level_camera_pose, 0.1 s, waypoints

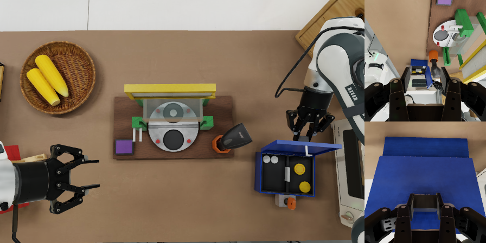R 367 734 42, -7 56 -82, 100 3 -7, 35. L -213 559 -50, 60 80 4, -6 0 100, 53. Camera 870, -1 99 13, 100 1 0
R592683260493556418600503493035 L447640237560580504494500600053

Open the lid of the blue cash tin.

R592684260494557418600503494000 L447640237560580504493500600054
